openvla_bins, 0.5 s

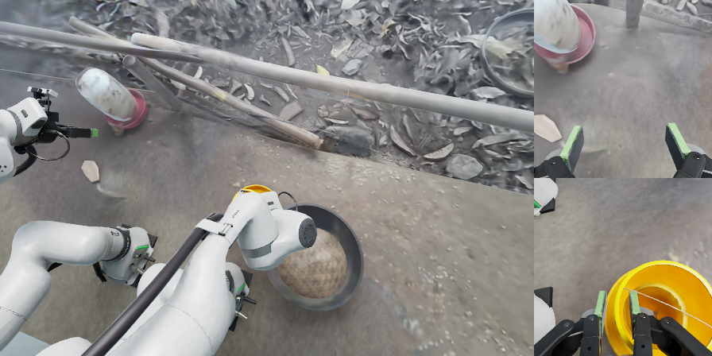R -93 127 900, -55 0 83, 47 -83 31, 30. L -582 -149 860, 27 -12 96, 96 14 -25, 91. Camera 1031, -16 -26 -95

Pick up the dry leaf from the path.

143 127 105 128 128 128 85 96 136 165 109 123 102 255
